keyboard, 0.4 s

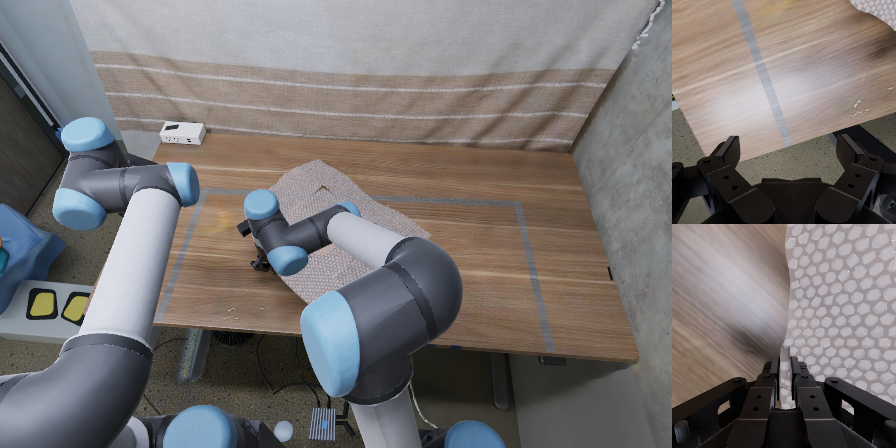R -169 997 548, -1 100 1, 78 0 63, 9. L -437 782 532, 0 100 -1, 92 0 -39, 85. Camera 1046, 0 82 57, 100 0 0

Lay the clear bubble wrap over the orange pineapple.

R> z17
